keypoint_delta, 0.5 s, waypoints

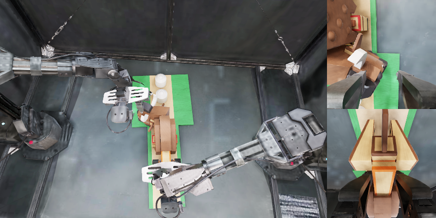R 18 756 166, -1 91 42, -100 1 -4, 31. L -95 724 341, 19 97 -16, -98 18 -4, 44. Camera 867, 1 90 44, 100 -1 0

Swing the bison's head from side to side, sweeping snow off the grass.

R501501506469499498532499500 L537513570479504498516499501
